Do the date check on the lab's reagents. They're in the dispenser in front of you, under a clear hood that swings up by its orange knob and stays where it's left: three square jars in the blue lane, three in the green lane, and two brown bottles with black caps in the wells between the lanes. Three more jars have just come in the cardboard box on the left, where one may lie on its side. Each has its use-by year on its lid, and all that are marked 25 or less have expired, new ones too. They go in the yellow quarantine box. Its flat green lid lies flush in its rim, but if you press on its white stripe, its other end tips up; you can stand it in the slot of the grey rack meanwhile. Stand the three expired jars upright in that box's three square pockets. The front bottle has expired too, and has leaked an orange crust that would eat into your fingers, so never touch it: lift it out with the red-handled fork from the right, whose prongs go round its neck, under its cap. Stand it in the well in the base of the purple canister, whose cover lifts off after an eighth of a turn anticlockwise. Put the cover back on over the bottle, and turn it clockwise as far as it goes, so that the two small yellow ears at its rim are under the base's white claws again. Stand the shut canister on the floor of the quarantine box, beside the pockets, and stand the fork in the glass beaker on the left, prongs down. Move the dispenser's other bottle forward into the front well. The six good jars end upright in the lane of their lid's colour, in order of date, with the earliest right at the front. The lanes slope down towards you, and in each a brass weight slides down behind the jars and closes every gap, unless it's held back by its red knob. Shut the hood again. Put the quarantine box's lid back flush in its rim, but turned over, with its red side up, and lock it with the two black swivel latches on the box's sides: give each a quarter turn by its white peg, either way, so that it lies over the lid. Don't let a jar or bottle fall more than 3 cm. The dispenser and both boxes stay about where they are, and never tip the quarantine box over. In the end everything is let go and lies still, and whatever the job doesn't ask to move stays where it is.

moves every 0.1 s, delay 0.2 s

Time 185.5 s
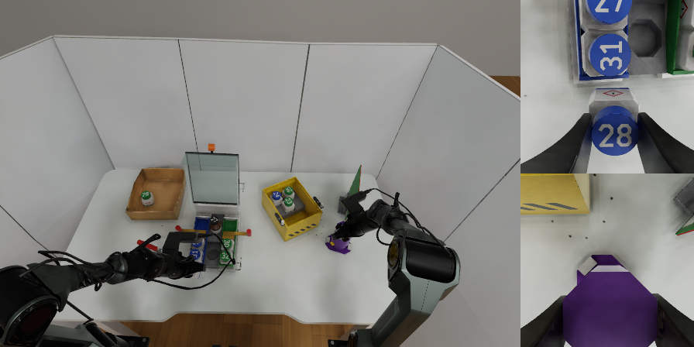C549 R571710368484595528589501546057 L447711334521592532598480492032

L501499501
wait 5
R500502499 L501497507500499499490
R500504499 L502496513
R500506499 L502493525
R501507500 L501492533
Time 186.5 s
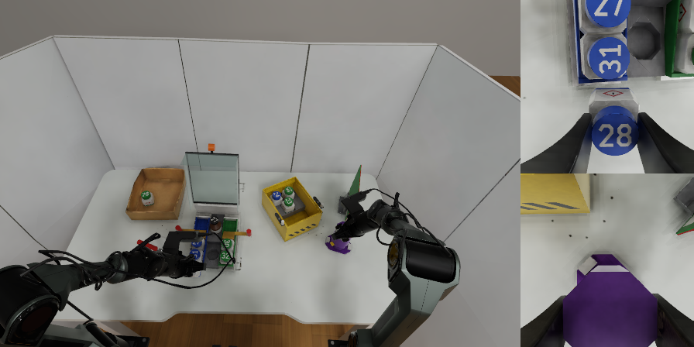C549 R571711368484595528589501546057 L448710336522592533598479493032

R501508501 L501492532
R500509501 L502492528
R500510501 L501495516
R500512501 L500497507
